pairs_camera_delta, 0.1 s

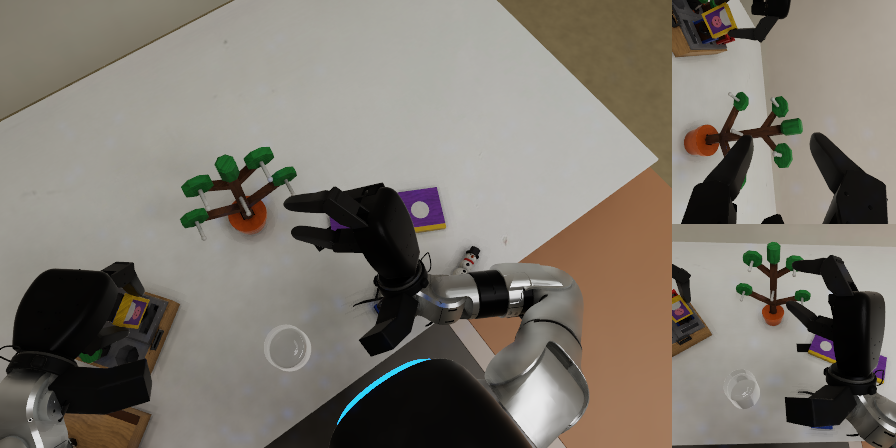R -50 -8 568, -94 -25 25, -6 -59 -81, 54, tips -4 66 147, -1 135 144, -47 55 75. L -287 119 626, 4 30 95, 29 -92 28, 43, tips 13 76 135, 14 136 133, 55 59 66. Camera 765, -1 -32 -95

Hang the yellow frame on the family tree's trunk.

R: position x=-1 y=+0 z=+5 rotation rx=+0.1 ry=+1.2 rz=-0.1 grip=+8 thumb thumb_x=+0 thumb_y=+1 thumb_z=+0 index index_x=+0 index_y=-1 index_z=+0 | L: position x=+24 y=-20 z=-35 rotation rx=+13.7 ry=+8.8 rz=-1.7 grip=-8 index index_x=+0 index_y=+0 index_z=+0
